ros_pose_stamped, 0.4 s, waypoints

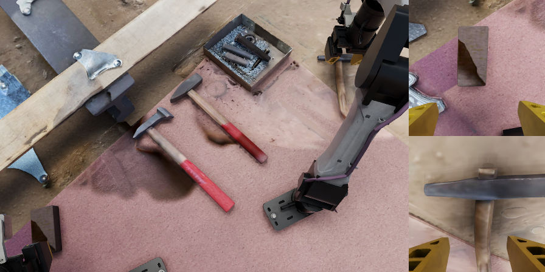R 269 -494 46, -14 8 -99, -48 -88 0, 50. L 152 350 149, 36 -7 -93, -18 -98 0, 68. Camera 49 13 801, 24 -12 -96, -43 -90 0
right_pose: {position: {x: 0.2693, y: -0.4937, z: 0.0463}, orientation: {x: -0.965, y: 0.249, z: 0.081, w: 0.023}}
right_gripper: {position: 0.0500}
left_pose: {position: {x: 0.1522, y: 0.3499, z: 0.1492}, orientation: {x: 0.979, y: -0.088, z: 0.184, w: 0.019}}
left_gripper: {position: 0.0680}

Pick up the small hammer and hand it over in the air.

right_pose: {position: {x: 0.2661, y: -0.4944, z: 0.0401}, orientation: {x: -0.962, y: 0.257, z: 0.085, w: 0.022}}
left_pose: {position: {x: 0.1522, y: 0.3499, z: 0.1492}, orientation: {x: 0.979, y: -0.088, z: 0.183, w: 0.019}}
left_gripper: {position: 0.0692}
